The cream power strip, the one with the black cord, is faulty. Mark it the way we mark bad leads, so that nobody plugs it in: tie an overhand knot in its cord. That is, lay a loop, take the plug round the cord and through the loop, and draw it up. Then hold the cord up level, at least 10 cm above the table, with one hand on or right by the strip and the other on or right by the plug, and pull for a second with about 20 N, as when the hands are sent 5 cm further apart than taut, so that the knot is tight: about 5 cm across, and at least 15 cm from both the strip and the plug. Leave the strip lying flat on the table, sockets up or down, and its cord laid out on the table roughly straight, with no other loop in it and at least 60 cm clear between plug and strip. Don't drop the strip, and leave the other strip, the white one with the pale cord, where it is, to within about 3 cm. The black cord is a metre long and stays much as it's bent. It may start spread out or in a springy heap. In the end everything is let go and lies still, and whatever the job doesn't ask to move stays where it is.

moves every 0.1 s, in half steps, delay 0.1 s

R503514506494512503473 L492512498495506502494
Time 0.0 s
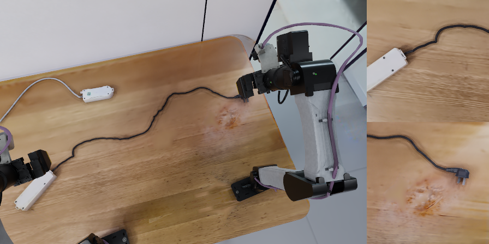C568 R557657348480586547593502537094 L393659281482588543593500538094

R507528513488522510474 L482526495491512504494
R512556524476544517486 L467550494481526506500
R516578533466562521500 L455568492476534508500
R517588541463574523500 L448576491474544507500
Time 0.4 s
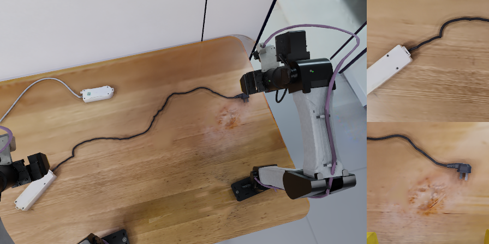C568 R557660349481587545595506529069 L391663280483590540594503534089

R519590542465580524500 L450578492474550507500
R522586541466586523500 L450574492476554508500
R522584541467588519500 L453572496477556506500
R522584541468590517500 L452574493478556504500
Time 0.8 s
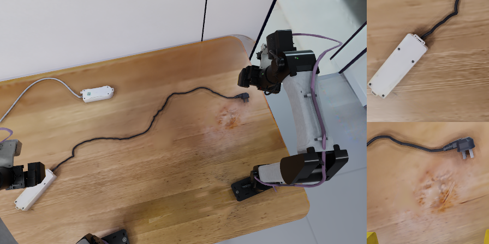C568 R560676356485594531597521486069 L381677278488595528599509512089

R523588539468592513500 L450574492476556503500
R525588538468592510500 L450576487476554503500
R526588536469594507500 L448576486476554503500
R527588535469594504500 L448578482475554500500
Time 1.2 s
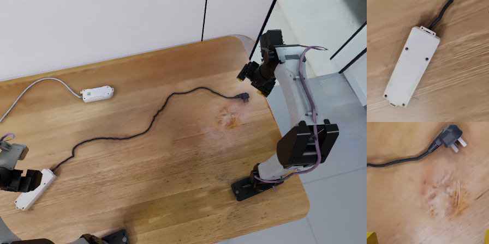C568 R562688362488597522583522449069 L374688277493598520599509489089

R527586535470596500500 L448578482474556498500
R527586535472596497500 L449580480475556496500
R528580537474596493500 L449578480476556494500
R525562534480582492500 L456560484480548496500
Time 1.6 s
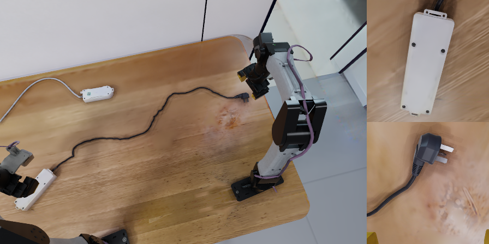C568 R565705369494599508547510412069 L364703275498600508592504461089

R523548525484570492500 L464544488484540496500
R519524512489546492500 L477516492491528500500
R515508501493528492500 L488500493496516500500
R511500497495516493500 L495494493496508498500
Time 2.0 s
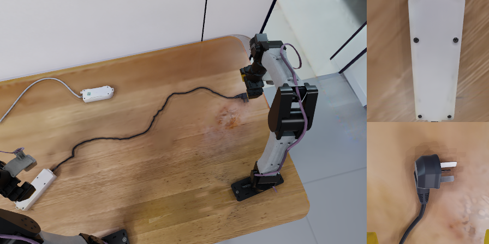C568 R567713374497600502518503402069 L359711274501600501584500445089

R511500492494510495500 L499494493496504498500
R511500492494506495500 L501494494
R511500492494504495500 L502496492
R509500491494502495500 L504496493
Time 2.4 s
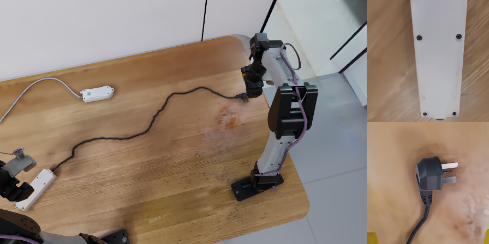C568 R567713374498600503514503401069 L358711274499600501582501443089

R507502490493502496500 L504498493496500495500
R506504489494500499500 L506502492496500495500
R502504492 L507502495
R500500496 L505502498
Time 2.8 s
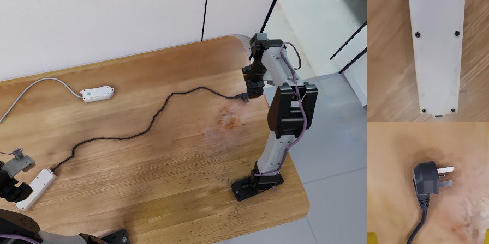C568 R569713373499600501513501401069 L358710273501600499582499443089

hold
hold
hold
hold
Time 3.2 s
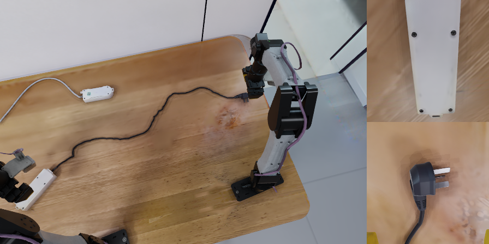C568 R569713373499600500513500401069 L359710273501600499582498443089

R500516500500496500500 L500520496
R503530499500492500500 L502538492500498500500
R505560498500488500500 L501574489
R508588497500486500500 L498596487502496501500
R508596502502490501500 L491596495504496505500
R506590510504494500500 L485588503506498505500
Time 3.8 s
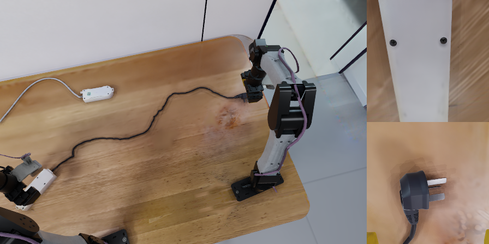C568 R569719371500600498516498401069 L361719271504600497582495444089

R502568517509496500500 L483568511507498508500
R500554518509496500500 L482554513507500508500
R500542513509496500500 L486540509505500507500
R500538509506498501500 L490534506504500505500
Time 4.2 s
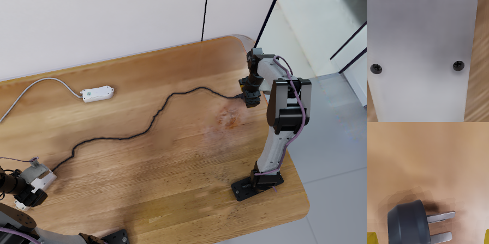C568 R570731371500600498518498402069 L360731270504600497583495444089

R500528504 L494522503
R500518504 L496516503
R501512503 L499510502
R500510500 L501510498
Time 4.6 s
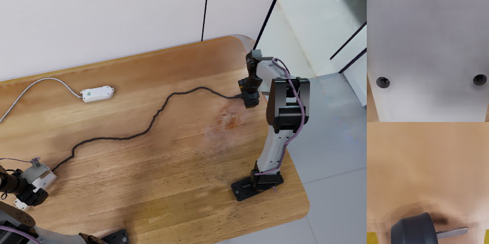C568 R570734373499600500518500402069 L359734271502600499583498444089

R501510498 L503510499
R501510498 L504510497
R500510496 L503508499
R499508497 L501504498
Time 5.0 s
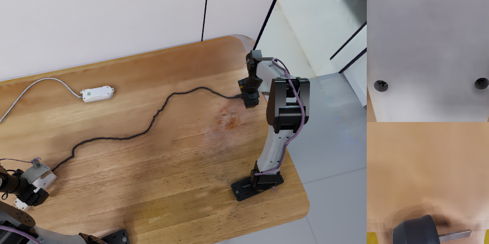C568 R570735373499600500518500402069 L359734271501600499583498444089

R498504499
hold
hold
hold
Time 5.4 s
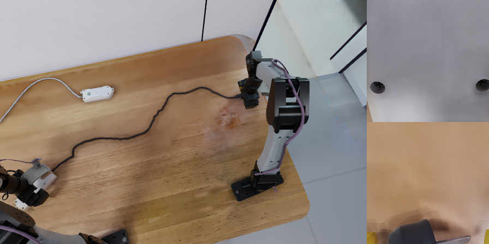C568 R570736372499600500519500402069 L359735271501600499583498444089

hold
R500500500500500500460 L502500501500500500460
R498500499500500500460 L502500501500500500460
R498500499500500500460 L502500501500500500460
R499500497500500500470 L502498501500500500460
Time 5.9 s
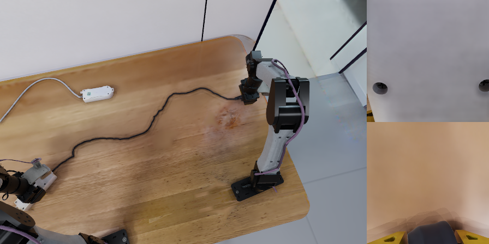C568 R570736373499600501519501402027 L359735271501600499583498444053

R499500497498500499477 L502498501500498500460
R499498497498500499477 L502500501500500500460
R499498497498500499477
hold
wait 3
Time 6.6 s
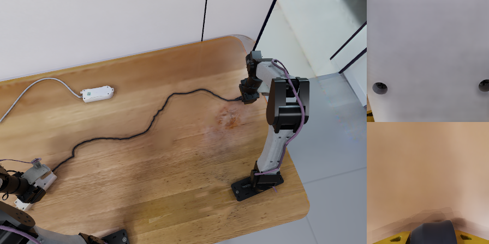C568 R570736373499600500519501402024 L359735271501600499583498444053

hold
hold
hold
R503498504
